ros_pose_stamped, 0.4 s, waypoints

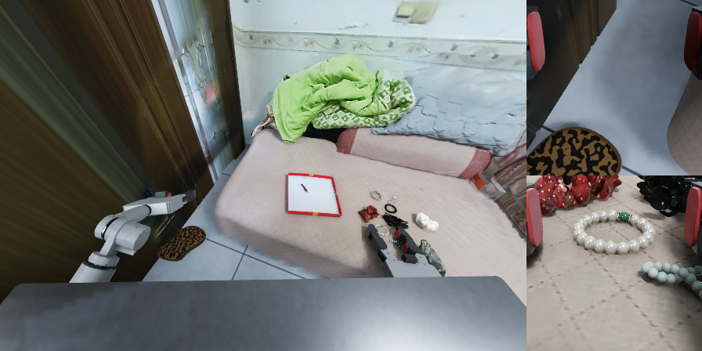R 520 -578 23, 95 -14 -27, -15 -99 -2, 106. L 713 420 64, 76 1 -66, 3 -100 3, 106. Base. Camera 132 1 805, 69 -1 -72, -2 -100 0
right_pose: {position: {x: 0.5197, y: -0.5782, z: 0.0230}, orientation: {x: 0.793, y: -0.063, z: 0.605, w: 0.039}}
right_gripper: {position: 0.1060}
left_pose: {position: {x: 0.7131, y: 0.4205, z: 0.0637}, orientation: {x: 0.910, y: 0.019, z: 0.415, w: 0.005}}
left_gripper: {position: 0.1060}
base: {forward: 0.0000, left: 0.0000, turn_left: 0.000}

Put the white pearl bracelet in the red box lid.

right_pose: {position: {x: 0.5239, y: -0.5768, z: 0.0222}, orientation: {x: 0.792, y: -0.064, z: 0.606, w: 0.038}}
right_gripper: {position: 0.1059}
left_pose: {position: {x: 0.7129, y: 0.4207, z: 0.0635}, orientation: {x: 0.910, y: 0.019, z: 0.415, w: 0.005}}
